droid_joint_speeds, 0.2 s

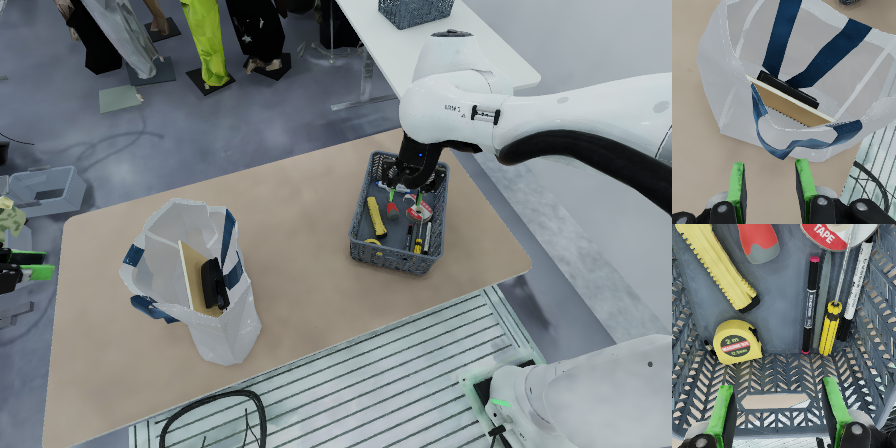R joints 0 0 10 -117 11 105 39, 483 -280 165, -19 14 -97, -53 -85 -2, 53. L joints -47 -39 47 -125 -7 111 53, 467 381 339, 17 -57 -81, -85 -51 17, 33. Camera 133 20 774, 48 -17 -86, -35 -94 -1

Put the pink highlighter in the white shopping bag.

[-0.05, 0.05, -0.05, -0.07, 0.00, 0.05, -0.02, 0.36, 0.00, 0.00, 0.00, 0.00, 0.00, 0.00, 0.00, 0.60]
